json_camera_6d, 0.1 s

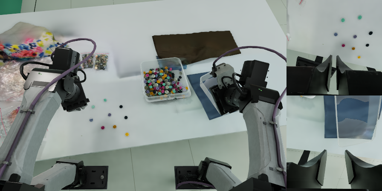R 294 32 719, -3 -4 100, 91 -41 1, 41. L -219 37 683, -12 14 98, 93 -34 16, 9. Camera 1080, 2 -41 -91
{"right": {"position": [0.294, 0.032, 0.719], "rotation": [-0.409, -0.911, -0.048, 0.912, -0.410, 0.012], "gripper": 0.041}, "left": {"position": [-0.219, 0.037, 0.683], "rotation": [-0.355, -0.931, 0.091, 0.927, -0.337, 0.164], "gripper": 0.009}}

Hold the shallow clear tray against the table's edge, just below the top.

{"right": {"position": [0.297, 0.023, 0.738], "rotation": [-0.453, -0.886, -0.101, 0.890, -0.456, -0.001], "gripper": 0.040}, "left": {"position": [-0.216, 0.044, 0.694], "rotation": [-0.442, -0.896, 0.046, 0.883, -0.426, 0.199], "gripper": 0.010}}
